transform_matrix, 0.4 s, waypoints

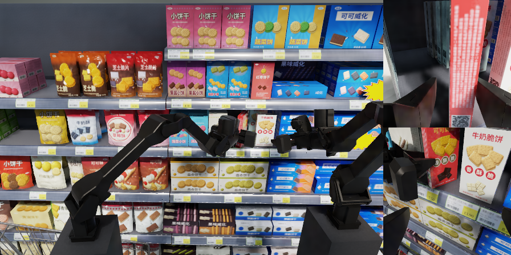R 310 -288 111, 84 41 -34, 44 -90 -1, 86. L 460 -155 78, 86 -50 -12, -50 -86 0, 36. Camera -554 105 538, 92 -5 -39, -6 -100 0
right matrix: 0.314 0.436 0.843 0.310 0.137 -0.900 0.414 -0.288 0.939 -0.014 -0.343 0.111; gripper: 0.086
left matrix: 0.102 -0.504 0.858 0.460 -0.058 -0.864 -0.501 -0.155 0.993 0.001 -0.117 0.078; gripper: 0.036

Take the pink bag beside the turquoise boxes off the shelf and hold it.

right matrix: 0.314 0.437 0.843 0.310 0.138 -0.900 0.415 -0.288 0.939 -0.014 -0.343 0.111
left matrix: 0.151 -0.538 0.829 0.342 -0.114 -0.843 -0.526 -0.043 0.982 -0.015 -0.189 0.086
